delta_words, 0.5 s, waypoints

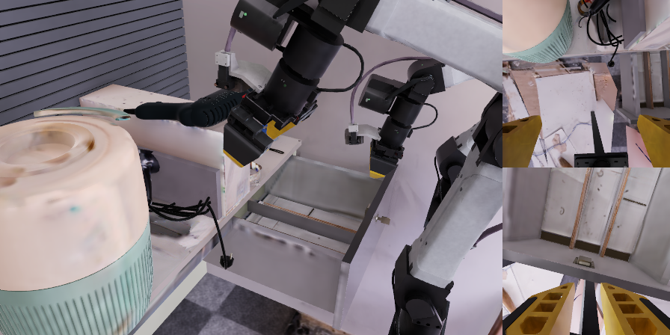R 291 508 846, -26 96 5, 24 1 97, 24. L 8 277 537, -40 89 23, 51 0 86, 94. Camera 591, 0 51 86, 100 0 0

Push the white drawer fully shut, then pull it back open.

R right 39 down 62 near 28 cw 15 tipright 1 open 1 L right 0 tipaway 0
